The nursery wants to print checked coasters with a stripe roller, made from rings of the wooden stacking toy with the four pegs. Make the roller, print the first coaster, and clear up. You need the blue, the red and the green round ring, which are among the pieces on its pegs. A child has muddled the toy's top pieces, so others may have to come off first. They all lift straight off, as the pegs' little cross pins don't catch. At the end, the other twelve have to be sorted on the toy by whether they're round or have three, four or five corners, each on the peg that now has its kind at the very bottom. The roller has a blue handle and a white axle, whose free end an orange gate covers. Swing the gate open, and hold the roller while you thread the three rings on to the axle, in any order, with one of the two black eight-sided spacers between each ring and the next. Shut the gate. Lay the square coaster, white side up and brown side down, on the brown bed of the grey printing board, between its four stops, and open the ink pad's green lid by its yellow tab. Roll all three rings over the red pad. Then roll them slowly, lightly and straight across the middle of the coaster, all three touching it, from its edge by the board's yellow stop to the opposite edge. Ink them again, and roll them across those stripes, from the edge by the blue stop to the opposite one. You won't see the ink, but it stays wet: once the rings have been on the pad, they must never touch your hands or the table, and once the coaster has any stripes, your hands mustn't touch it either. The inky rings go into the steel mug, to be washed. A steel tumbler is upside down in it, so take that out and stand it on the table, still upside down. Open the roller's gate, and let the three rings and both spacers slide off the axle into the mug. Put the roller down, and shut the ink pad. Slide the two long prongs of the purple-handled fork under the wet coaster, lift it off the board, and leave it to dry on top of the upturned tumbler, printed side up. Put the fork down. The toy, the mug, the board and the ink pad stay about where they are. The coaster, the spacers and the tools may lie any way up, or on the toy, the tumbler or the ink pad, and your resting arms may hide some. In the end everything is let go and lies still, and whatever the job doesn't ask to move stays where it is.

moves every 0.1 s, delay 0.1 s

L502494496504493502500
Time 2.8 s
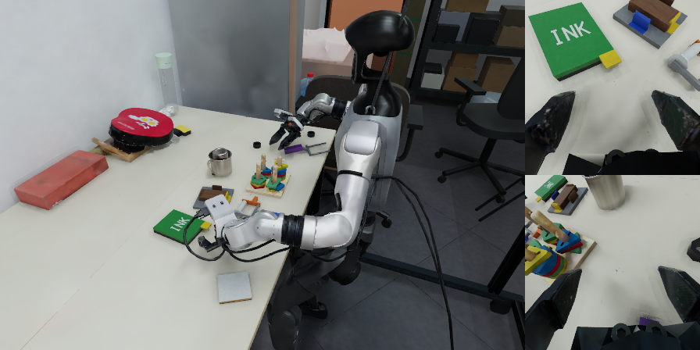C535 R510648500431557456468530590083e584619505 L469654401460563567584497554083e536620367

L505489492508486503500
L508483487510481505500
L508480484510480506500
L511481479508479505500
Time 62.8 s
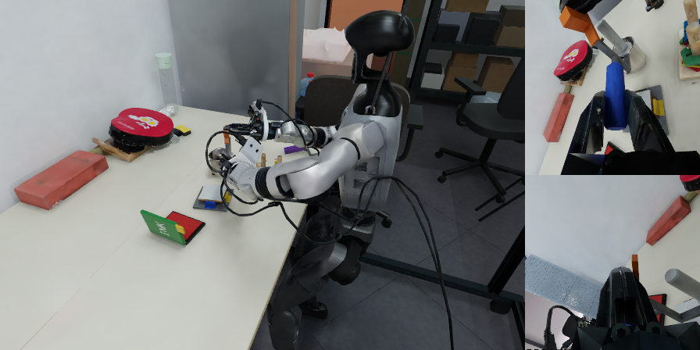C535 R473606455402485484480588543001e557630484 L474624438468535588570572497020e519587368

R501500479
R500503483
R500506485
R500507486
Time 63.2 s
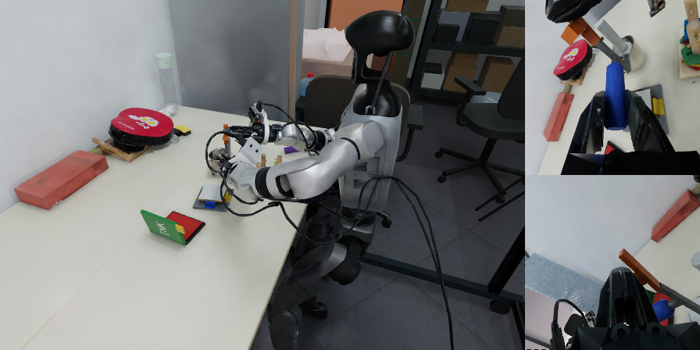C535 R473606448403484483478588543001e556631481 L474624438468536588570572497020e519587368

R506506491
R511505497
R513503500
R509500499
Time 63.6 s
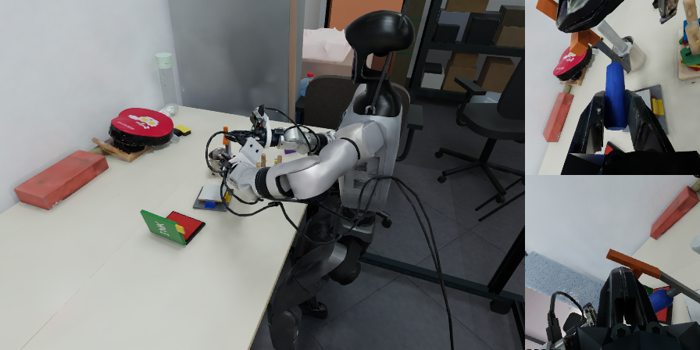C535 R475608447403485483479587544001e557631480 L474624438468535588570572496020e519587368

R507499498
R508499499
R509499499
R510498499
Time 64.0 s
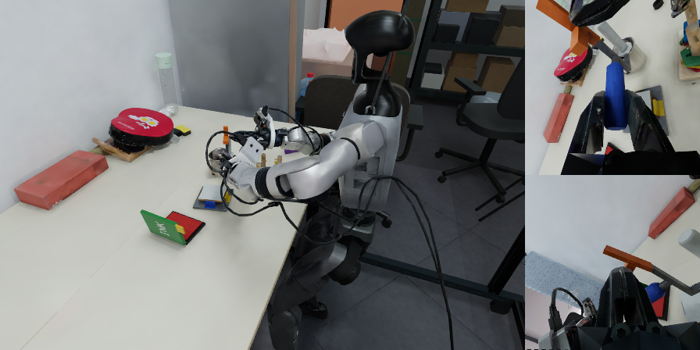C535 R478609448403486483479587544001e559632481 L474623438468535588570572497020e519587368

R510498499
R507498498
R504497497
R502497497
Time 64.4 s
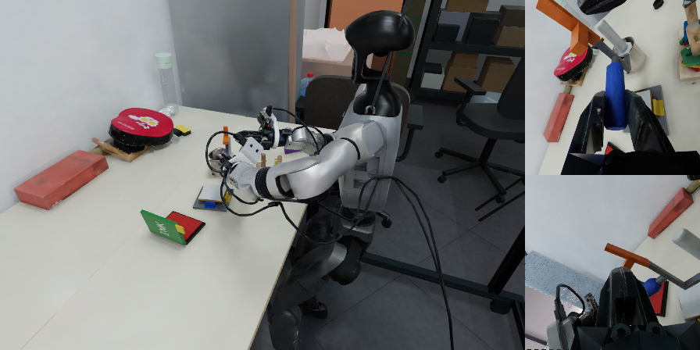C535 R480609448403486483479587544001e561633482 L474624438468535588570572497020e519587368

R502498497
R501498497
R501498497
R501499498
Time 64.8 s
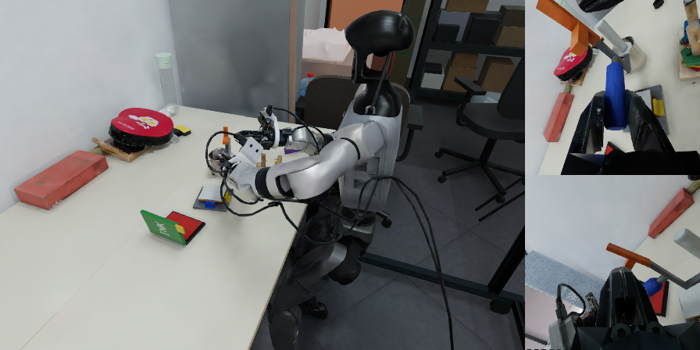C535 R480608448403485483479587544001e561633481 L474624438468535588570572497020e519587368

R501498498
hold
hold
hold
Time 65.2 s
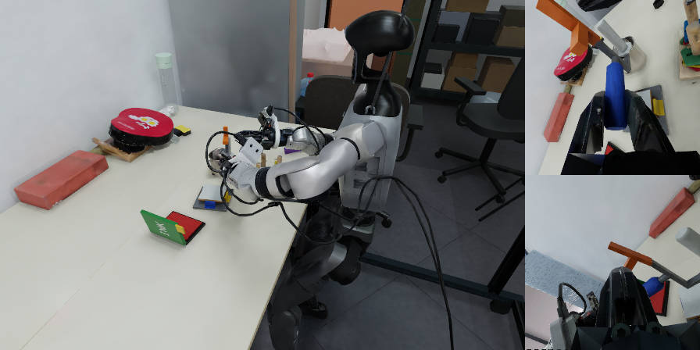C535 R481608448403485482479587544001e561632482 L474624438468535588570572497020e519587368

hold
R509502504506495499540
R517505508512490499540
R523507509515486498539
R523505508515485498520
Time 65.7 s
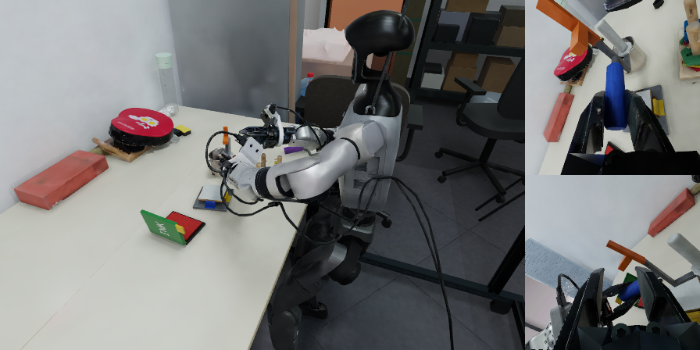C535 R484609450404488475476582552040e564630489 L474624438468535588570572497020e519587368

R523504508515484497508
R522505509515485497500
R521504509514485498500
R520504509514485498500
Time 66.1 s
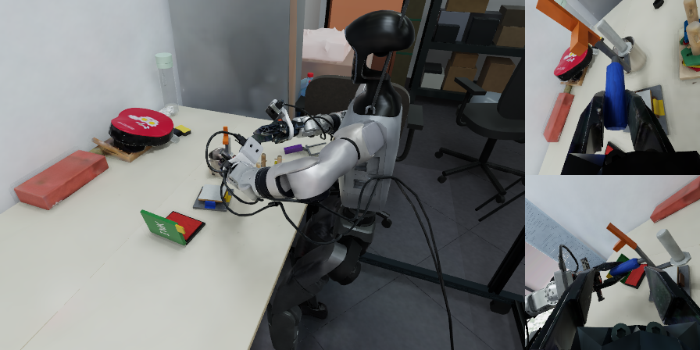C535 R492612453410498456467571563054e570622503 L474624438468535588570572497020e519587368

R518505510515485498500
R518504509515485498500
R516504510515486499500
R516504510515486499500
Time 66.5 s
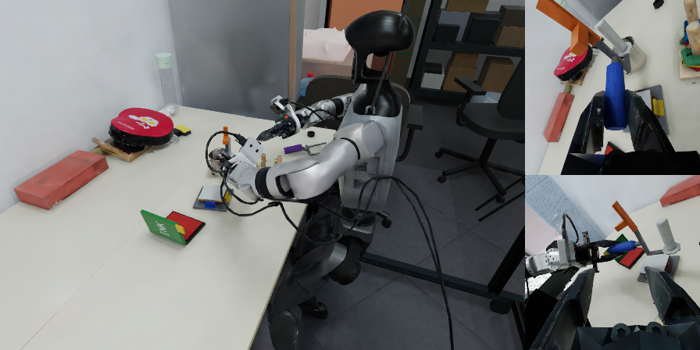C535 R499614456421510440456558568054e574610511 L474624438468535588570572497020e519587368

R514504511516487498500
R512505512516487498500
R511506513516488498500e502480505
R510506513516488498500
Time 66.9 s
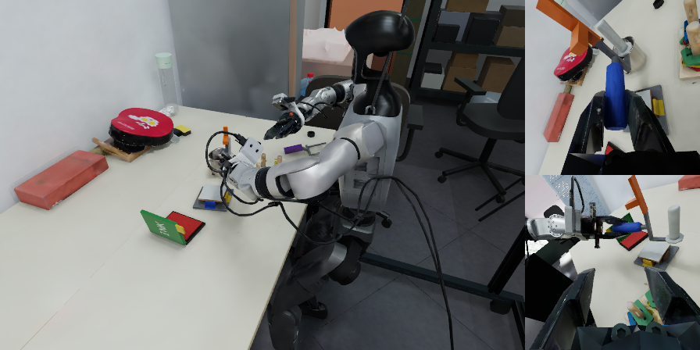C535 R506616457436526428442544568054e576600515 L474624438468535588570572497020e519587368

R509506514518488499500
R507506515518488499500
R507507515518488498500
R506508515518489498500
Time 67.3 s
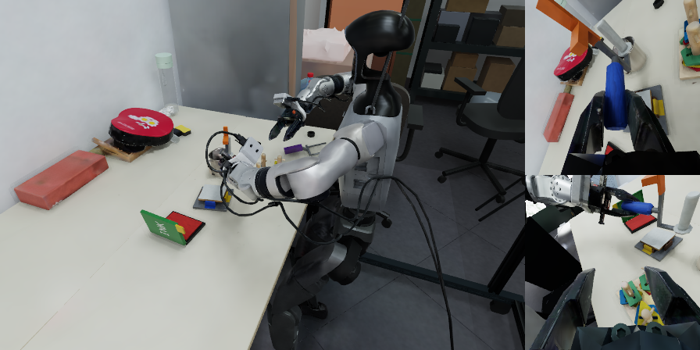C535 R510618459450542424429530564054e574594516 L474624438468535588570572497020e519587368

R506509515518489498500
R505508515517489498500
R504508515517490498500
R503508514518490497500
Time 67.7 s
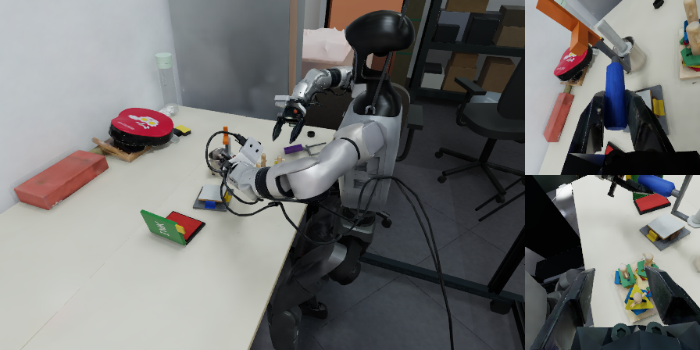C535 R514620460463556426419519556054e571591516 L474624438468535588570572497020e519587368

R502507512518490497500
R501507513517490498500
R500508513517490498500
R498507512517490498500
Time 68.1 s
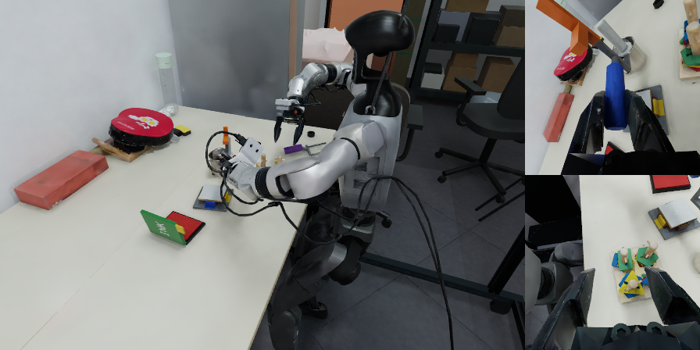C535 R516623462476572435410510543054e565588516 L474624438468535588570572497020e519587368

R497506511517490498500
R497506512517490498500
R496506511517490499500
R495506510517490499500
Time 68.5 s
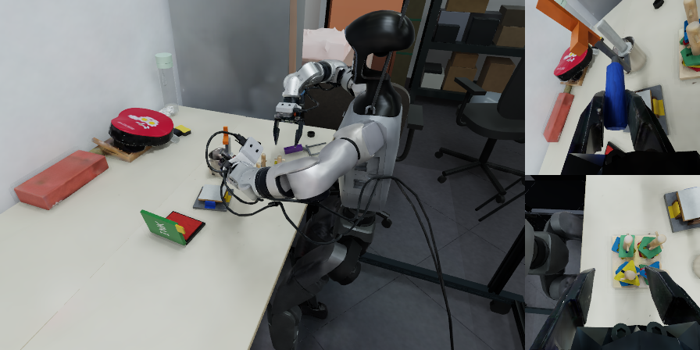C535 R517626463488585448404504527054e558585514 L474624438468535588570572497020e519587368

R493506509517491499500
R492505509517491499500
R492506509512495499500
R493506508507498500500
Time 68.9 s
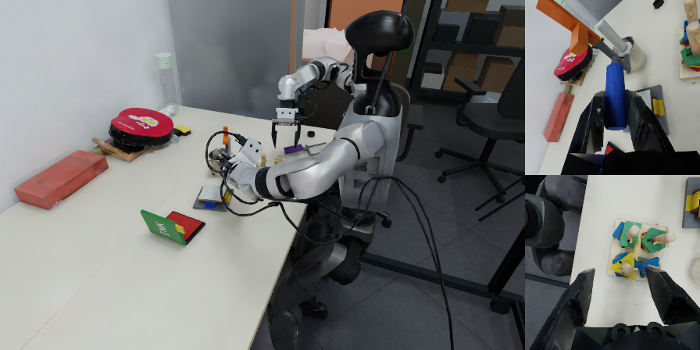C535 R517629464498594467400501509054e550582510 L474624438468535588570572497020e519587368

R493506506505500500500
R492504504504499501500
R492503504504499501500
R492500504
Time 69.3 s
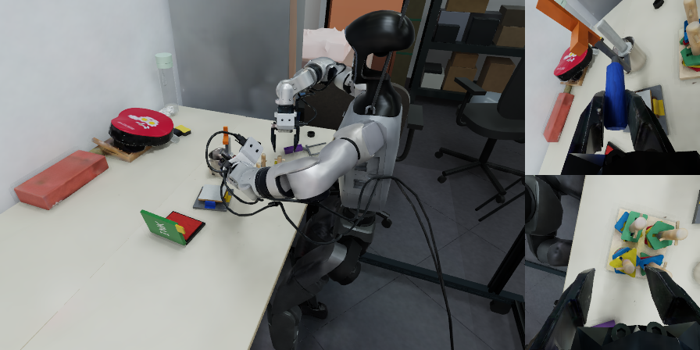C535 R517633465501596473400502505054e548582509 L474624438468535588570572497020e519587368

R492498503501502502500
R493496503500504502500
R493495503499504502500
R493495502499503502500
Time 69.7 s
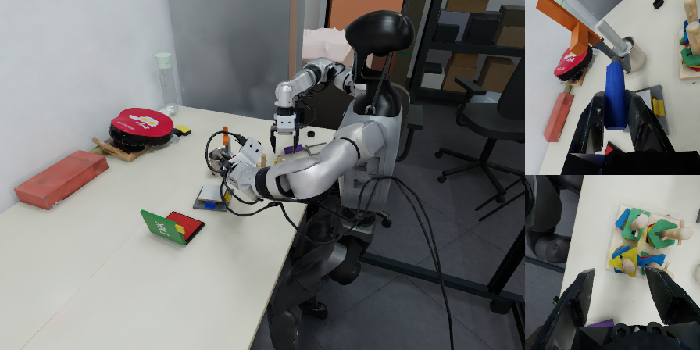C535 R517633465501597475400502504054e547582508 L474624438468535588570572497020e519587368

R493495502499503502500
R494495502499503502500
R496497501
R498498501
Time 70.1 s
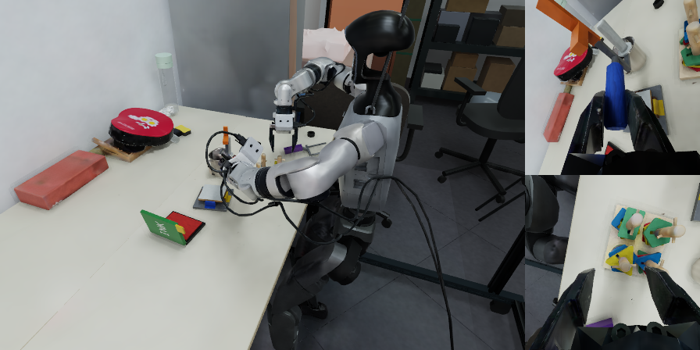C535 R515632466499597474400501506054e547582508 L474624438468535588570572497020e519587368

hold
hold
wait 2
R500508500
R500516500
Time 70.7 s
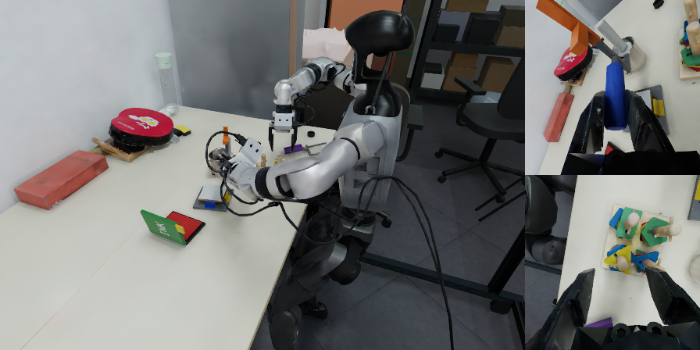C535 R515632466498597474400500507054e547582508 L474624438468535588570572497020e519587368

R500520500
R499519500
R499516500
R500511500
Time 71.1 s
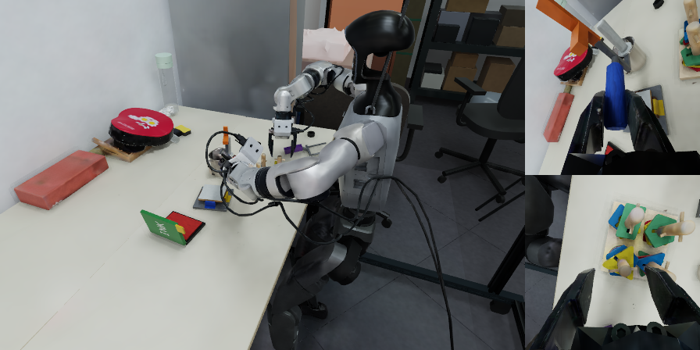C535 R515639466499596473400501508054e547585509 L474624438468535588570572497020e519587368

R500509500
R500509500
R500511499
R501511499
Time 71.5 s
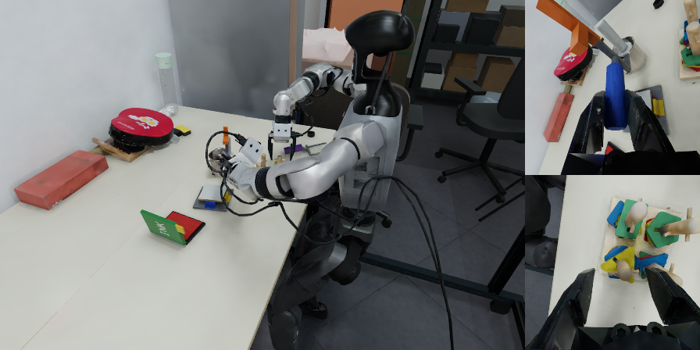C535 R514641466499596473400501508054e547587508 L474624438468535588570572497020e519587368

R501511499
R501508500
R501505500
R501503499
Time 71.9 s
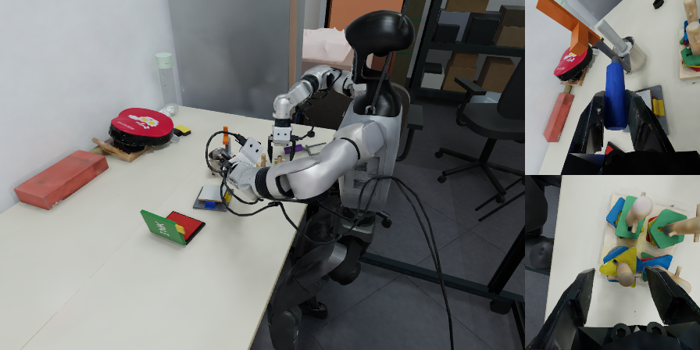C535 R514643466499596473400501508054e547588508 L474624438468535588570572497020e519587368

R501502499
R501502499
R501502500
R501502500
hold
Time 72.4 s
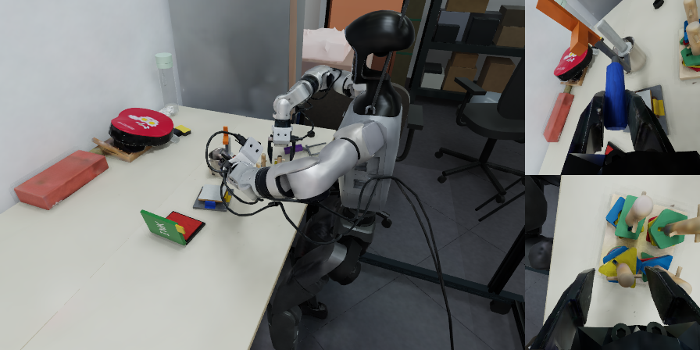C535 R514644466498596474400500507054e546588508 L474624438468535588570572497020e519587368

hold
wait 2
R500504499500498500500
R500508499
R500507500500499500471
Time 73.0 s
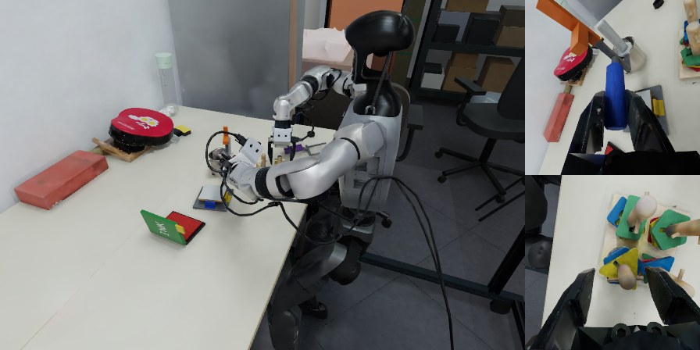C535 R515645466499596474400501505054e546589508 L474624438468535588570572497020e519587368

R500503501500500501471
R499500501500500501483
R500500501500500500490
R500500501500500500490
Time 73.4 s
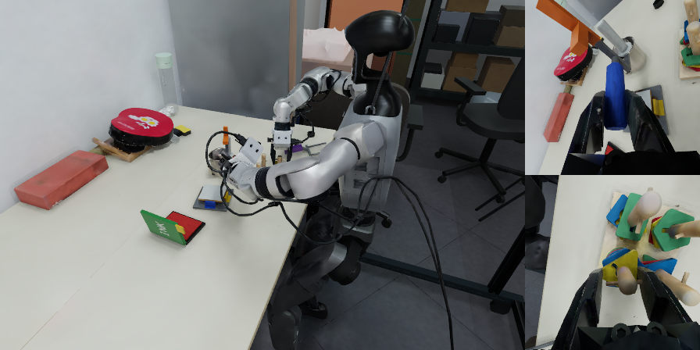C535 R514646466499596473400500505035e546590508 L474624438468535588570572497020e519587368

R500500501500500500490
R500492501
R500485501
R500479500
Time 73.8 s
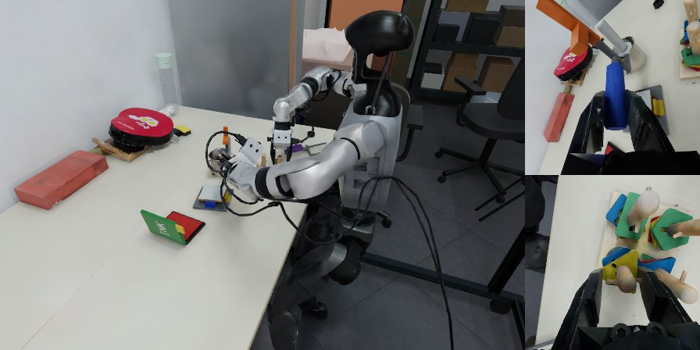C535 R514645466498597474400499505035e547589508 L474624438468535588570572497020e519587368

R501477498
R502477498
R502477498
R502478498
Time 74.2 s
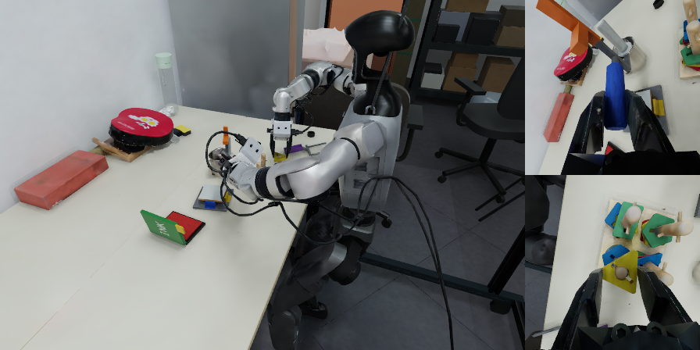C535 R514637467498597474400499505035e547584509 L474624438468535588570572497020e519587368

R502478498
R501485498
R501492498
R501497499
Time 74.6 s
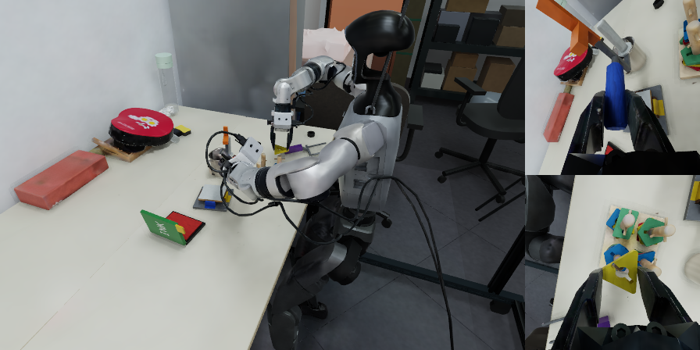C535 R514632466498597474400499505035e547581508 L474624438468535588570572497020e519587368

R501498499
R500498499
R500498498
R500498499
hold
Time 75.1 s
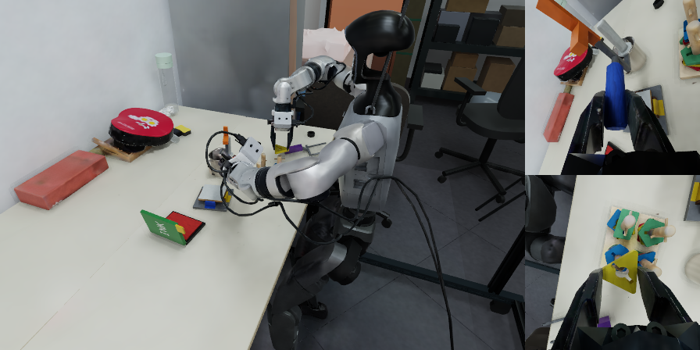C535 R514631466498597474400499506035e547581508 L474624438468535588570572497020e519587368

hold
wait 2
R498493500504494501490
R495487501509488502490
R491487503512483502490
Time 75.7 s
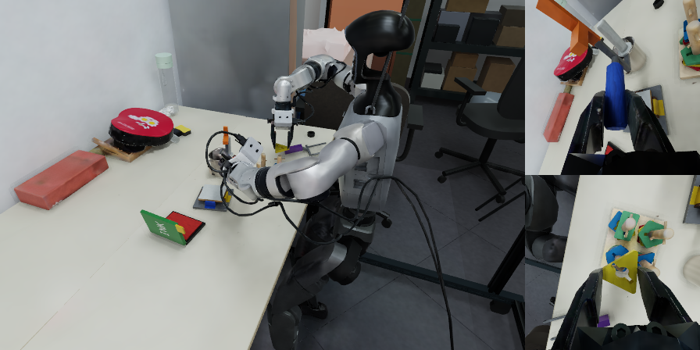C535 R514628465499597477400498498035e546578507 L474624438468535588570572497020e519587368

R488491506513483502490
R485496507513483502490
R483498507513483502490
R482503507513483502490
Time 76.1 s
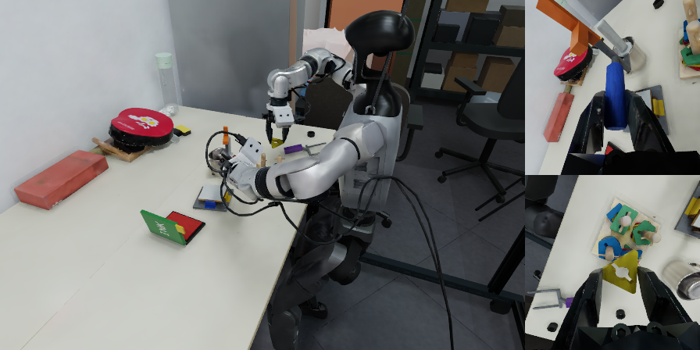C535 R510625466500599490402498478035e543574503 L474624438468535588570572497020e519587368

R482505507513483502490
R485510507513483503490
R487511507512484503490e492494488
R491510506509489502490e494493490
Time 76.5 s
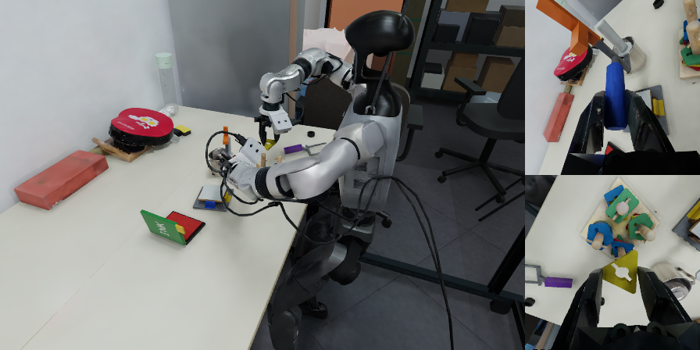C535 R505627467498600504410500457035e539573499 L474624438468535588570572497020e519587368

R494510505506493501490
R498511503504496500490
R497510502503497501490
R497510503503498501490
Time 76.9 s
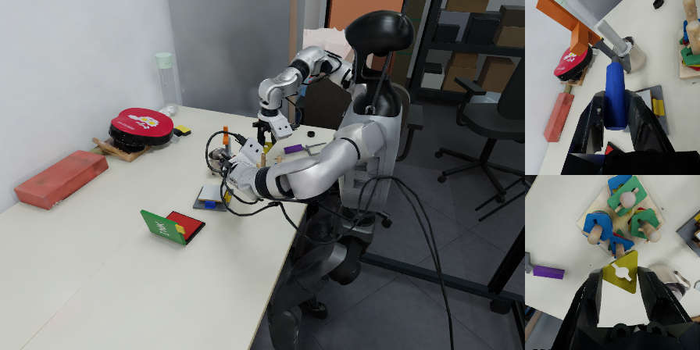C535 R504630468496599510414502449035e537572497 L474624438468535588570572497020e519587368

R498510503503497501490
R498509503503497501490
R498506502
R499504502e499497497
